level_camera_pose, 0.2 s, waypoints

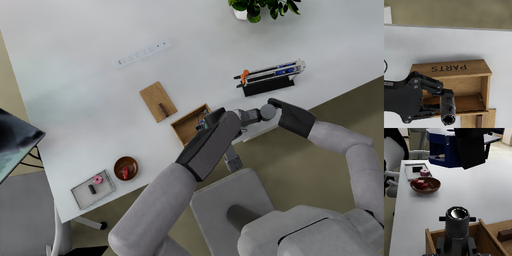R 51 980 218, -96 18 -20, -21 -4 98, 25. L 47 864 207, -14 96 26, -88 0 -48, 37. Camera 1120, 0 98 22, 100 0 0
R513745304404518480479496598025 L512716302486596526412500452037

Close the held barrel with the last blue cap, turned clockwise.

R513745304404518480479496598012 L512718303486596526412500452024
